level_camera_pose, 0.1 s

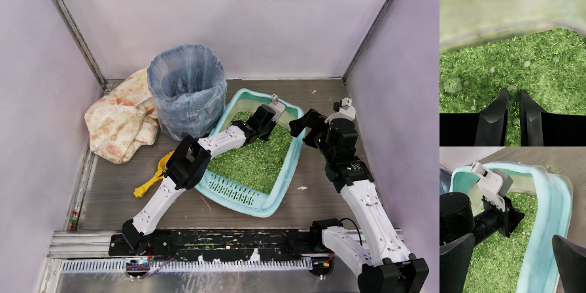R 273 728 477, -10 36 93, 89 44 -8, 87. L 194 942 600, 51 62 59, 75 0 -66, 11. Camera 978, 0 87 49, 100 0 0
R568682369490536593589544492087 L549736400551562559575500434011

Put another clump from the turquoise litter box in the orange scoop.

L547735399551563558575501434005
